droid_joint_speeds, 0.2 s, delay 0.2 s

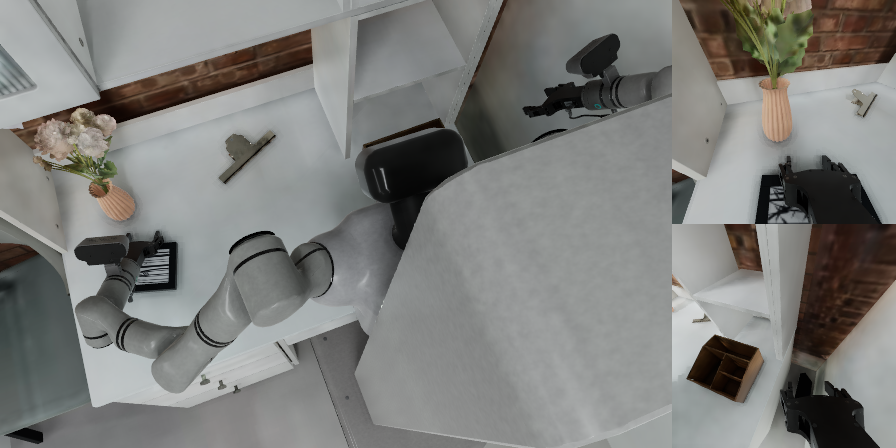R joints -15 84 -35 -109 -97 -107 144, 237 -429 219, 54 20 -82, 36 -93 1, 64. L joints 7 -95 60 49 90 62 -91, 319 489 18, 72 -19 -67, -26 -96 -1, 63. Camera -211 203 1203, 32 -12 -94, -35 -94 0

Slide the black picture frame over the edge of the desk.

[0.00, 0.00, 0.00, 0.00, 0.00, 0.00, 0.00, 0.00, 0.24, -0.07, 0.02, 0.33, 0.09, -0.08, -0.28, 0.00]
